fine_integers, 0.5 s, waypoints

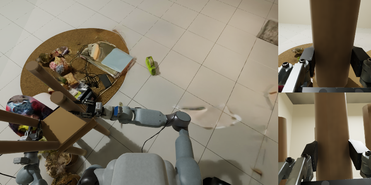R 316 338 817, -1 84 54, 100 -2 5, 43. L 296 656 577, 99 16 1, 16 -99 4, 44. Camera 100 0 1458, 41 1 -91, 1 -100 -1
31610,33823,81744,-7615,-8118,-14653,4258,29636,65575,57736,-21425,-2189,-21738,4398

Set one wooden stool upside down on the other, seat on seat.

32411,33609,76935,-8358,-7675,-14560,0,30187,64678,53805,-22211,-1726,-21378,0
